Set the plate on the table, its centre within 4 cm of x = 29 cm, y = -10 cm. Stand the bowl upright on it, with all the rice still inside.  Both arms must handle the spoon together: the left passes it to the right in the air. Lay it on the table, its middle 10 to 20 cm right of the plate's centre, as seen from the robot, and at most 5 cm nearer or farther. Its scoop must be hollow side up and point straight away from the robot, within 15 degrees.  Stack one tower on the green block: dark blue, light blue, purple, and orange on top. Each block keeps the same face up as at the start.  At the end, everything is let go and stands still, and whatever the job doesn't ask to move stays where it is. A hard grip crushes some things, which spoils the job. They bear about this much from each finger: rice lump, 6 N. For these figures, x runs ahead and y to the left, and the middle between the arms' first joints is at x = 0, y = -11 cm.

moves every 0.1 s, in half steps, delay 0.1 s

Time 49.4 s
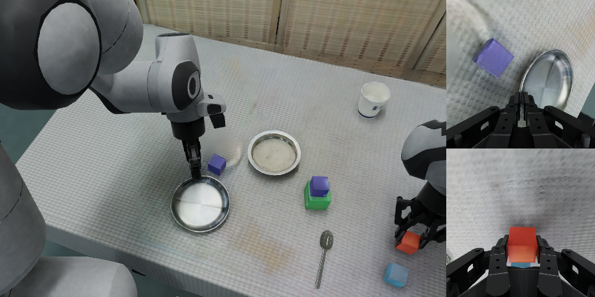C556 R605695317481592466589501454033e580548266 L486692357510589456521455413004e449548310

R511512507 L564458428500474500496
R510506505 L572474419499470498496
R508504506 L551484438499476498496
R508504504501498496525 L552488442501476497496
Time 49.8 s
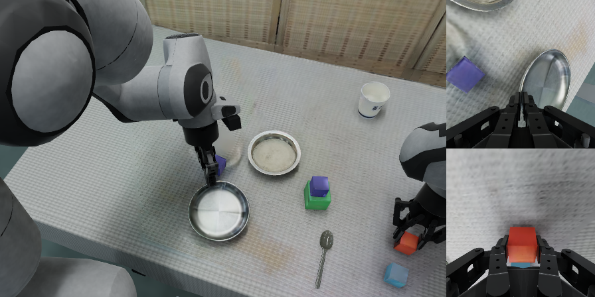C556 R605697317481592466589501454033e581550268 L496687348515589457531454417004e451544302

R508504504501498496525 L555488445502472499496
R507504502501498496525 L568486439502468499496
R507504502501498497517 L551486451502476499496
R505502503501498497508 L547492452504470499496
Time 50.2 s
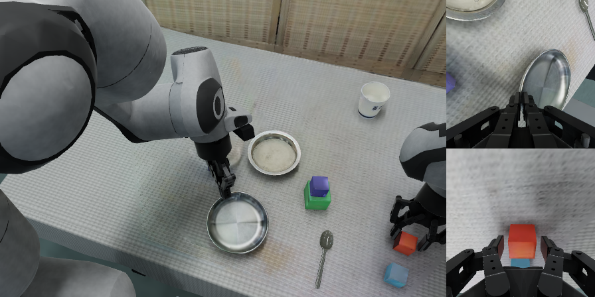C556 R605697317481592466589501454054e581550268 L505687341520589459541454421004e453543298

R505502503 L544498456504462499496
R505472503 L533502466502462499496
R505442503 L519506475502468499496
R504438501 L508502487502478499496
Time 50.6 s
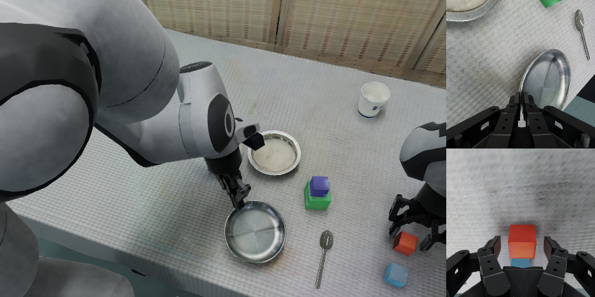C556 R606697318482592466589501454058e581549268 L511689335527589463553454429004e455542294

R490428476 L504496494502486499496
R473428452 L503492497501490497496
R464434436 L505488496501494497496
R452452419 L505488496
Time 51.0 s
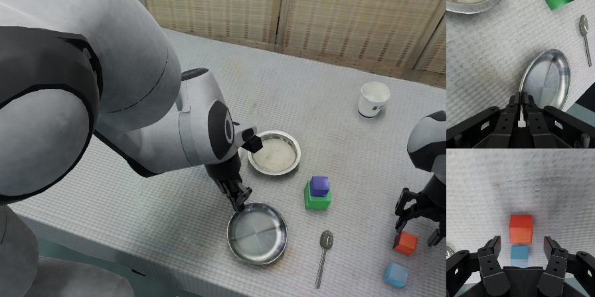C556 R606689317482592466589500454058e578546263 L511690334529589465558455432004e455542294

R446466415 L504488494
R445480417 L504488494
R448486429502500499500 L504488494
R458490445 L505488496
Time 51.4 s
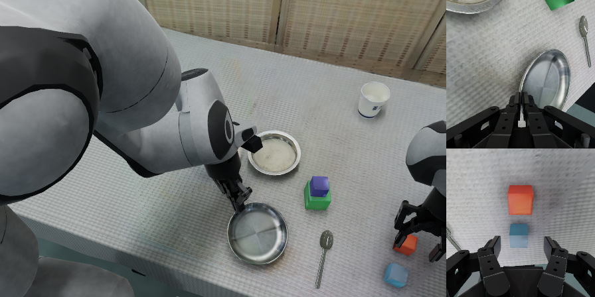C556 R601685307483592464589499455058e573542254 L511690334529589465558455433004e455542294

R469502464 L505488496
R476512479506502500500 L504490494
R478518486506502500500 L503492495
R482520491506502500500 L503492495
